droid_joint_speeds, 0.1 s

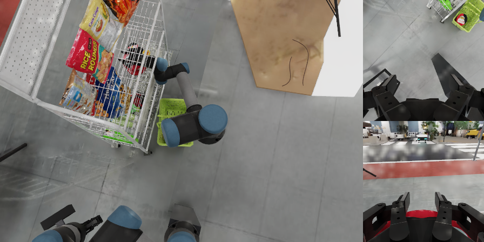R joints -239 76 -57 -175 -38 -19, 613 -636 -364, 96 -8 -26, -9 -100 -1, 42. L joints -205 -117 115 -89 -90 18, 330 246 296, 0 0 -100, -68 -74 0, 85. Camera 61 18 1297, 5 -20 -98, -97 -25 0

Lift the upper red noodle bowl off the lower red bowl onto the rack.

[0.02, 0.04, -0.10, 0.18, -0.06, -0.13, 0.50, 0.00, 0.00, 0.00, 0.00, 0.00, 0.00, 0.00]
